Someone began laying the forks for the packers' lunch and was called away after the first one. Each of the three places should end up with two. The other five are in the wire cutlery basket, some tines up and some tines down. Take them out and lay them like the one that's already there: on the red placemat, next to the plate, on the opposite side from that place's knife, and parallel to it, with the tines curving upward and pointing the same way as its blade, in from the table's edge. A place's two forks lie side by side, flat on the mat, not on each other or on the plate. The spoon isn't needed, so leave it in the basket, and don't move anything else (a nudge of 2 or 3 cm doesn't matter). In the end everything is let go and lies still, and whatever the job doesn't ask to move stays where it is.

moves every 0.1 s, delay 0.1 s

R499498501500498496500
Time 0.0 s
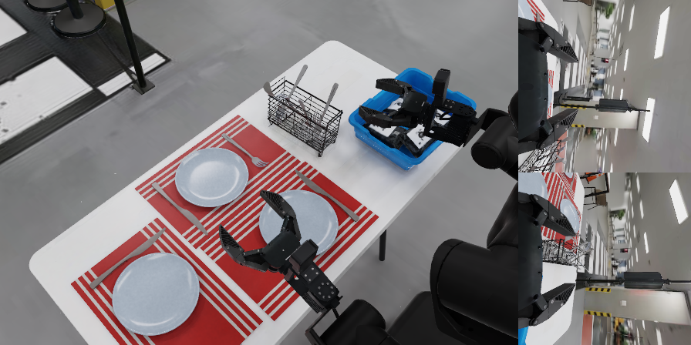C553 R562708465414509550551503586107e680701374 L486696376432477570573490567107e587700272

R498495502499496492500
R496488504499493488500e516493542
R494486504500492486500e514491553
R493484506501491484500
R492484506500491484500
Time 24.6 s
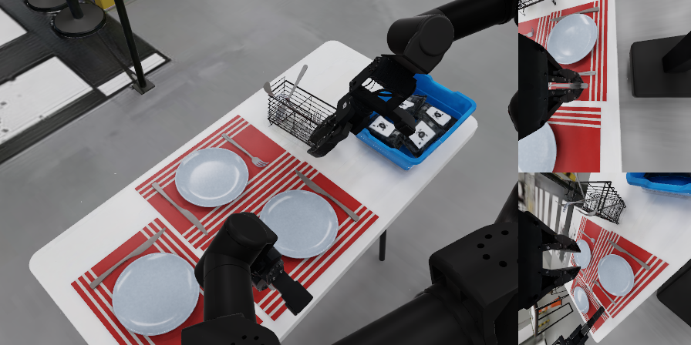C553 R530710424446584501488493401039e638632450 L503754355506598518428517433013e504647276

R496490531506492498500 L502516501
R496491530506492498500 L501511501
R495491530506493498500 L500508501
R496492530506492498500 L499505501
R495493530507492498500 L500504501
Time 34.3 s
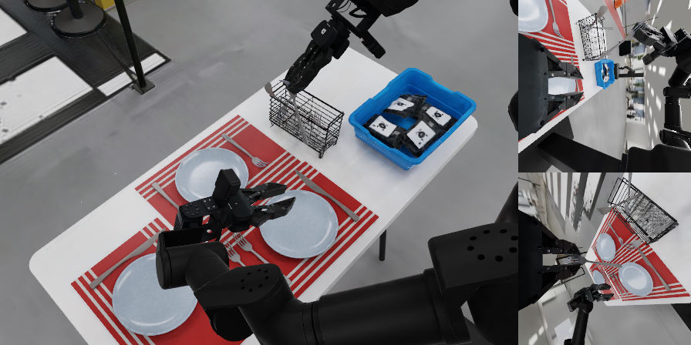C553 R517687445437568463525472407021e633625449 L518721397583525551553495415035e507666304

R503505488492502502490 L508498517496489484500e506512494
R502504488493501502490 L508499517496489485500e507512493
R502504489493501502490 L507498516496490484500
R502503488493501502490 L505497515495490484500
R501503493496501501490 L504500509497494491500
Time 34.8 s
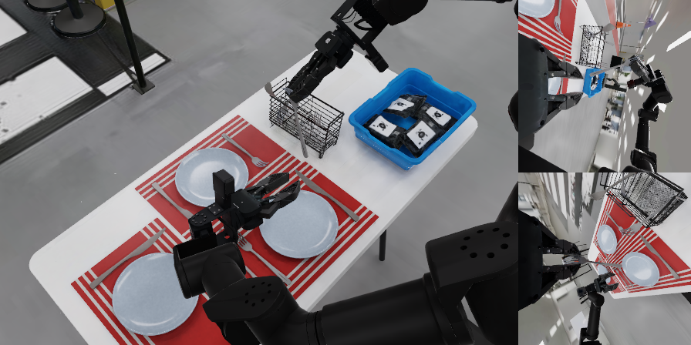C553 R518689439433560456524462411021e637629450 L520718406575506566564473429035e509670302

R501502494 L504500507498495492500
R501501493 L500499510497493491500
R501501493 L503500508497495492500
R501501494 L498500503497496493500
R500501494 L495501499497495493500
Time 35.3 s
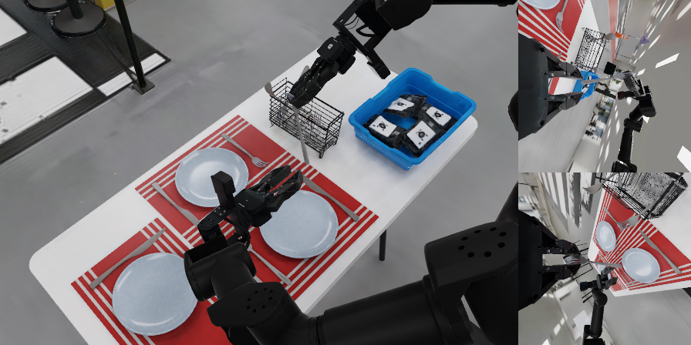C553 R519690436433560456523461411021e639631451 L521717410570499572566461435035e510672300

R500501494 L494501498498496494500
R500500494 L496502496498497495500
R501500495 L496502495498496495500
R500500496 L497503495498497496500
R500501497 L499503496499499497500
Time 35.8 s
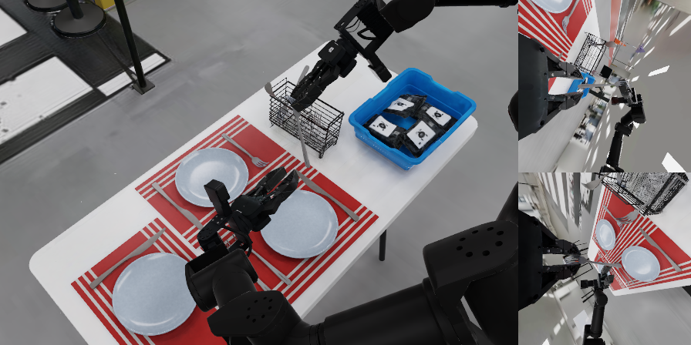C553 R519690434433560456523461411021e640631451 L518717408564495577566454441035e511672297

R500500498 L500502499
L501503500
L501502500
L502501500
L502501500
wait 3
L509499509498500499500
L516498515496500498500
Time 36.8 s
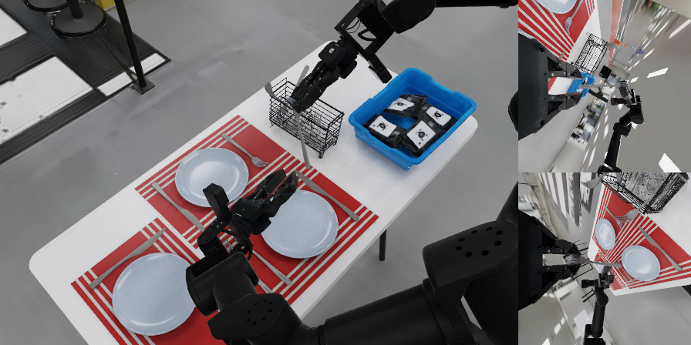C553 R519690433433560456523461411021e640631451 L518718409563495577566452443035e511673297

L516496514497501498500
L511497511
L509498510
L509499509
L507499508
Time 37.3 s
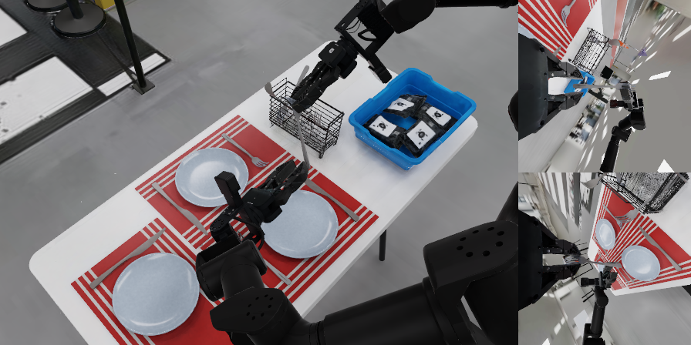C553 R519690433433560456523461411021e640631451 L524717415563496577565449444035e511672299

L505500505
L504499505
L505500505
L506499506
L504500504
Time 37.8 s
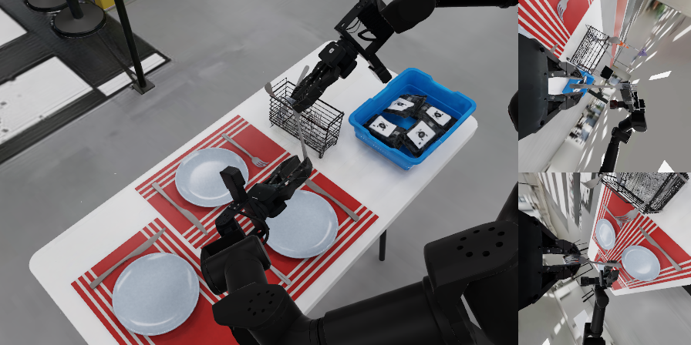C553 R519690433433560456523461411021e640631451 L527716418563496577565449444035e511673300

L502500502
L502500502
L501500501500500500465
L501500500500500500465
L500500500500500500474
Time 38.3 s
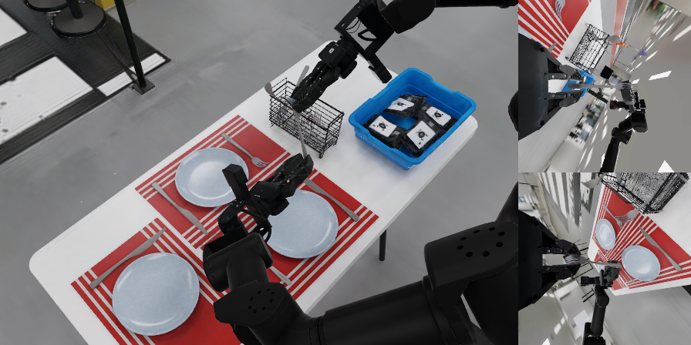C553 R519690434433560456523461411021e640631451 L528716419564495577565449444013e511673301

L500500500500500500488
L500500500500500500488
L500500500500500500488
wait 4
R500500500500500500523
R500500500500500500523
R500500500500500500520
R500500500500500500508
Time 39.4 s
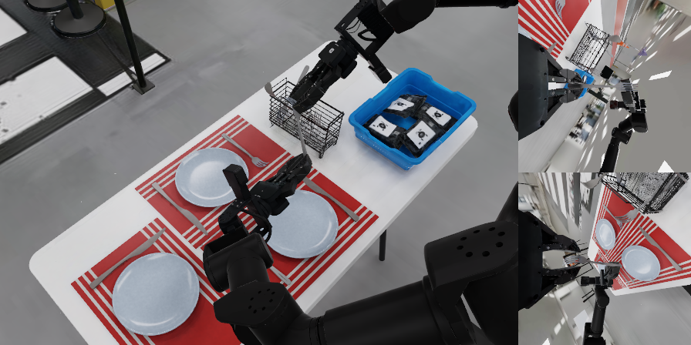C553 R519690434433560456523461411038e640631451 L528716419564496577565449444013e511673301

hold
hold
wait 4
R505495504
R510491507
R517484513
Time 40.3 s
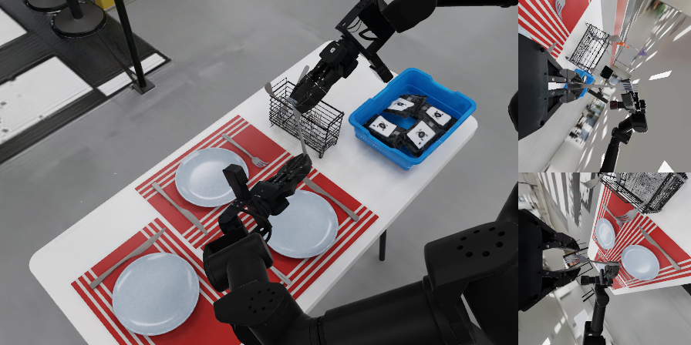C553 R521689434433559456523460411042e642630451 L528716419564496577565449444013e511673301

R521480515
R522478518 L495503493499501503490
R521479517 L490505487498502505490
R516485514500505500500 L483507480496502507490
R510491512499509499500 L481509476495502509490
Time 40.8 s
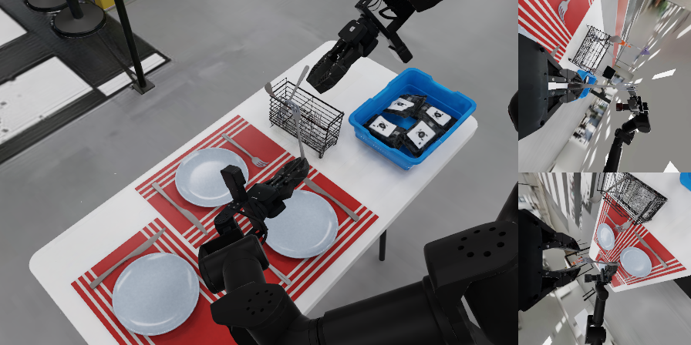C553 R530680441432559456522460411042e650627452 L526718415565500576566451443013e510671299

R508496510499510498500 L478509473494503510490
R507498512499510499500 L478510472494504510490
R506500512498510499500 L477509472494503511490
R505504513498511498500 L477511472494503511490
R504506512499511498500 L478510471494503511490
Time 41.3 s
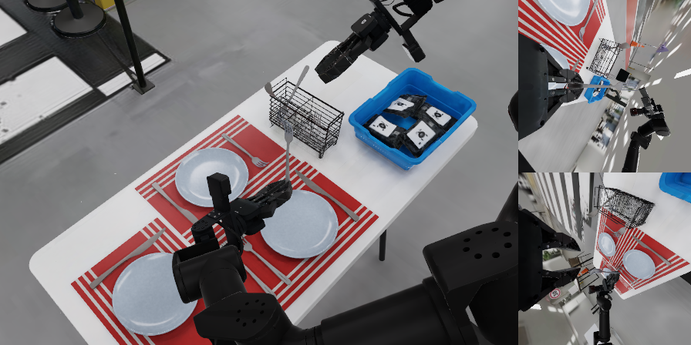C553 R534679447427560469503457410042e658627452 L514723400568522570571459443013e506664292

R504506512499510498500 L478510472494503510490
R503507512498510498500 L477509471494503510490
R502507512498511498500 L477510472494503511490e499493487
R502509511498510498500 L476510471495503511490e500494486
R502509511499510498500 L478508473495502510490
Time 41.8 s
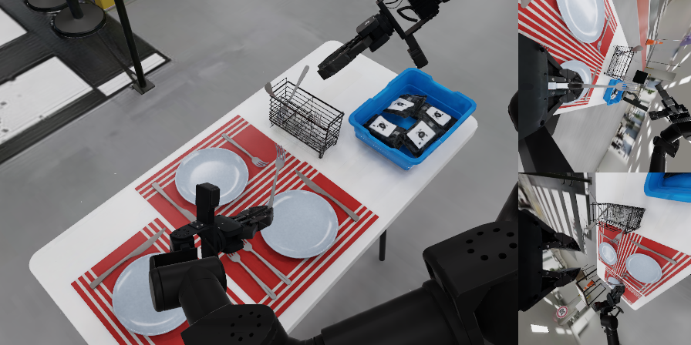C553 R535682453424562481484454413042e661629452 L504729386566542562575467442013e504658286

R502509511499511498500 L477510472494502510490
R502509510498510498500e506510499 L477509472495503510490
R502510510498510498500e504510499 L477510471495503510490
R501510510498511499500 L477510471494503511490
R501510510498510498500 L477510471494503511490
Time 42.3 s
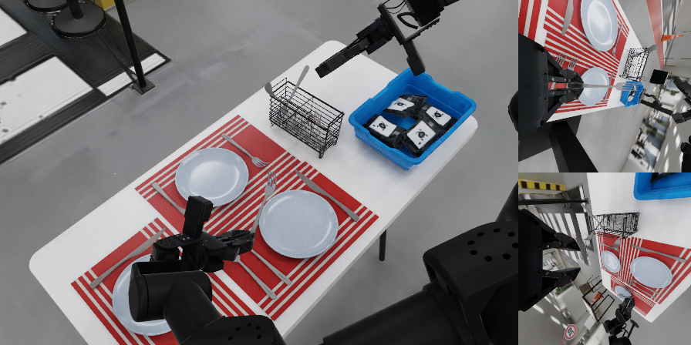C553 R535686459423564495466453419042e664632452 L493735372560560553577476441013e504654282

R501511510498510498500 L478509472495503510490
R500510510498511498500 L477509471494503510490
R501511508498510498500 L477509470494503511490
R501511509498510498500 L477509471495503511490
R501512509498510497500 L478509471495503510490
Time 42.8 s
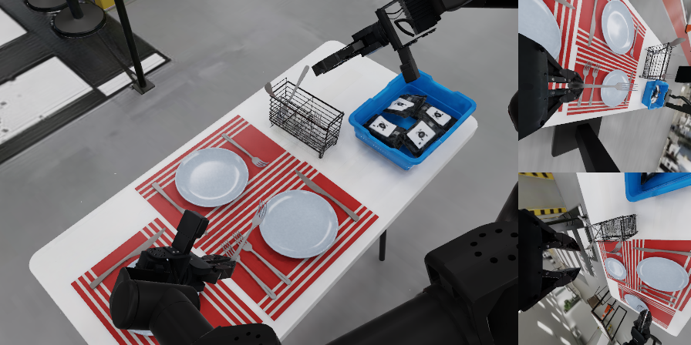C553 R535690464425566507450451428042e664635452 L482740357550576542577484438013e504651278

R501512509498510497496 L477510471494503510490
R499511508499510498500 L477509471494502511490
R500512508499510498500 L477509471495502511490e503499490
R500512506498510498500 L478509471495503510490e503500491
R500512507498510498500 L479509471495503510490
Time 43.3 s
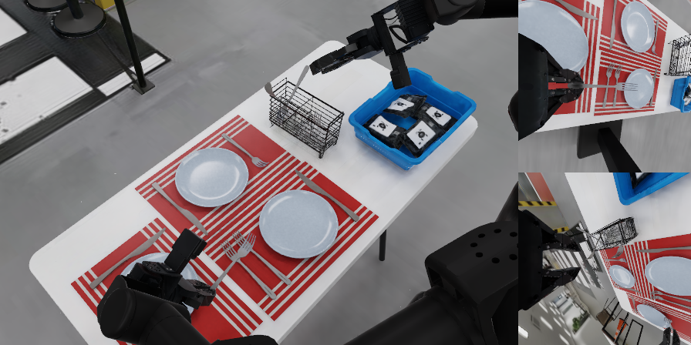C553 R535694470430569520436451441039e663637452 L471745343536588531575493434013e505648274

R499511507498510498500 L478509471494503510490
R499511508498510498500 L479509470494503509490
R499512507498510498500 L478509471495502509490
R500512507498510498500 L478508470496501508490
R500512507498510497500 L480507472497502506490
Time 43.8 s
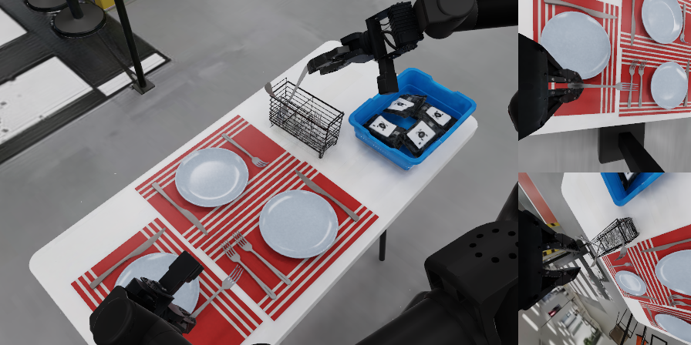C553 R534699475437571530425452455039e660640451 L460749329522595522572499431013e506648272

R499511507498510497500 L482506474497501504490
R498511507498510498500 L483505475498500503490
R499511508498510498500e489512498 L491512487
R499511508498510498500e489513498 L497519494
R498510509498511499500 L502520499
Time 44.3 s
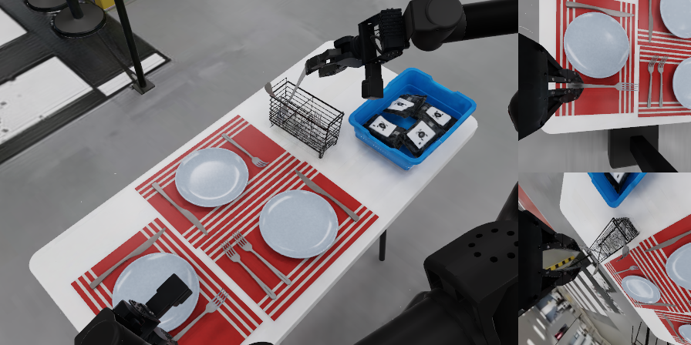C553 R534704479446575539416454472039e654644451 L453754321518596520571501430013e506650273

R499511508498511498500 L502517498
R499511508498510498500 L501512498
R498510508498510498500 L501509498
R498510509498510498500 L500506499
R498510508498510498500 L501505499
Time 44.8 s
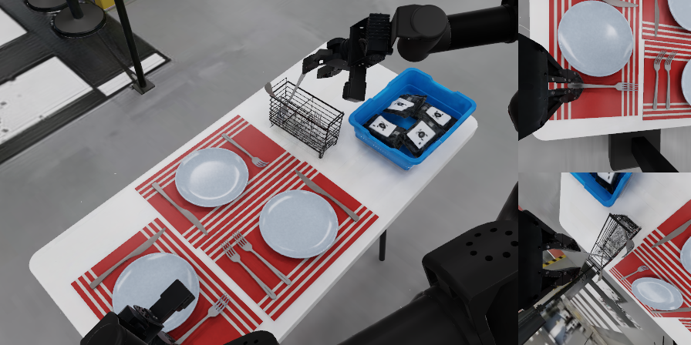C553 R533708484456577546411455490039e647648450 L453759320518597519571501430013e505653276

R499510509498511498500 L501503499500500500514
R498510508498511498500 L501501499499500500512
R498510508498510498500 L501501499499500500510
R498510508498510498500
R499510509499511498500 L500500497
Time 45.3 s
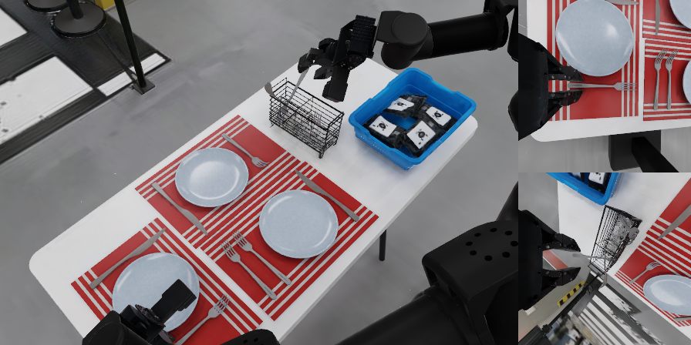C553 R532712489467580550410458507039e639650448 L454760321518597519571501430023e505653277

R498510509499510498500 L499500498
R498509509498509497500 L499494498
R499507509498509498500 L499489498
R498499506499508499500 L497476498
R499495503499506499500 L496466498
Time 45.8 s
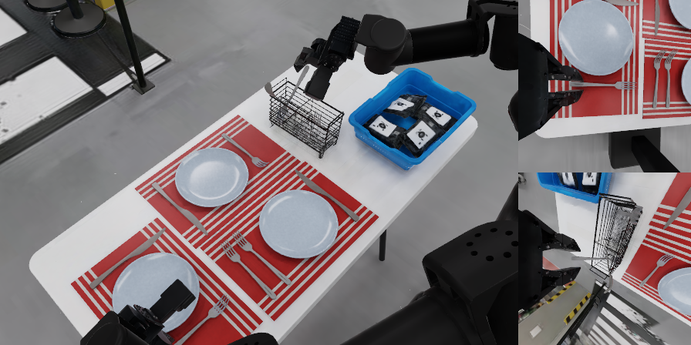C553 R532716493479582553411461525039e630652445 L454756319519597518571499430023e506651274

R498494501500504499500 L495470500
R500495501500503499500 L496472500
R500496500 L497472499
R501497500500502500500 L495473499e504493489
R500498500 L497478500
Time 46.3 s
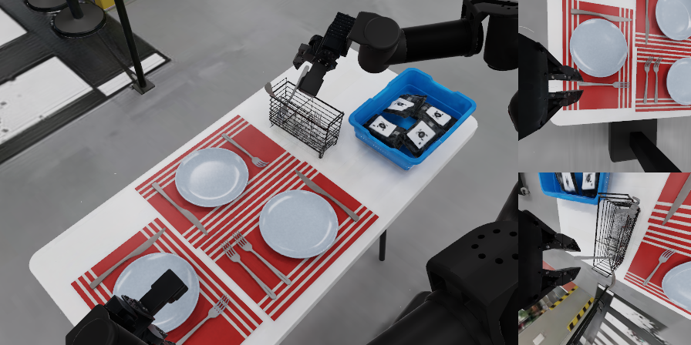C553 R531714493482583553412462530039e627651444 L452742318518597518571500430023e506645268

R499498500 L499487501
L499490500
R501498500500501499500 L499489500
L498488500
L498490500
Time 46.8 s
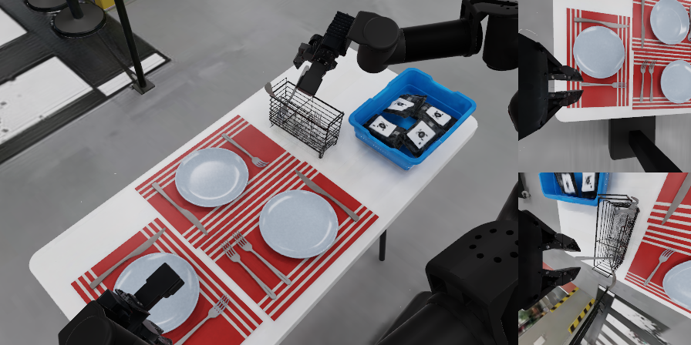C553 R531713493484583553413463531039e626651443 L452735318518597518571500430023e507643265

L498491500
L499491500
L499491501
R500499500 L499494501
L499496501
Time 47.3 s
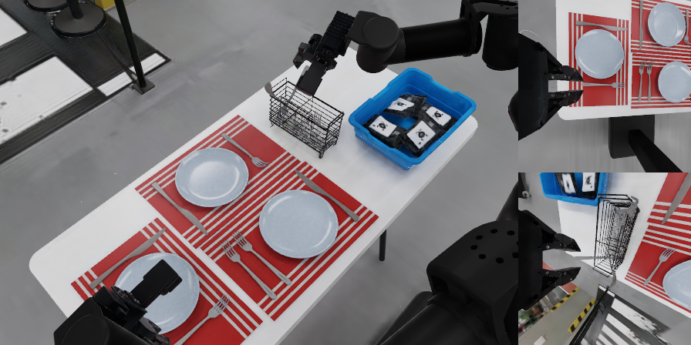C553 R531713493484583553412463531039e625651443 L451732317518597518571500430023e508641264

L499498500
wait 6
R501511507500501500500
R501523514500502500500
R501528515
R499526513
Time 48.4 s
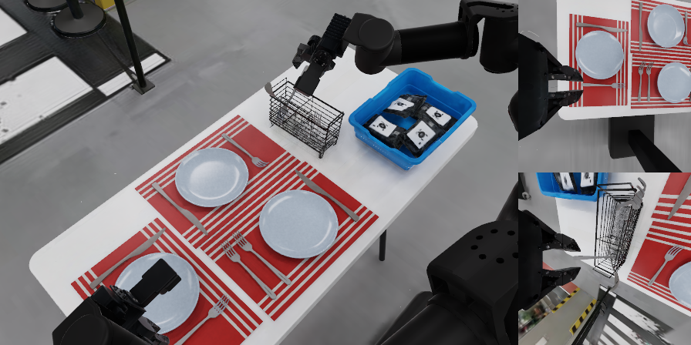C553 R531719498484583554413463532039e624653442 L451731317518597518571500430023e508641264

R499519509
R500515506
R499510503
R500506502
R500504500500500500460
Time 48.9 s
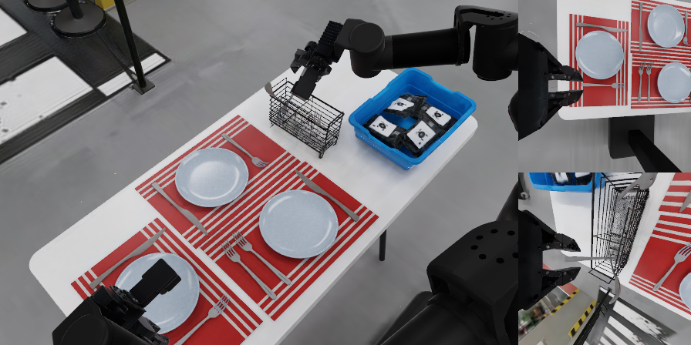C553 R530725501485583554413463533039e621655439 L451731317518597518571500430023e508641264

R501503500500500500460
R500503499500500500471
R500502499500500500487
R500502499500500500487
R500502499500500500487
R503492503
R506482506
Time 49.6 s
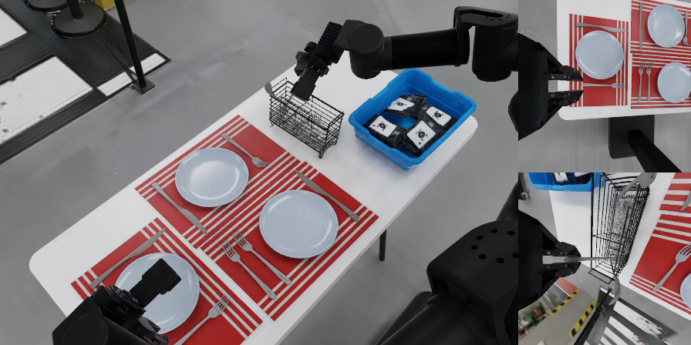C553 R531725501485583554413463533013e621653440 L451731317518597518571500430023e508641264

R509464512
R510451514
R505446510
R500446505
R497447501
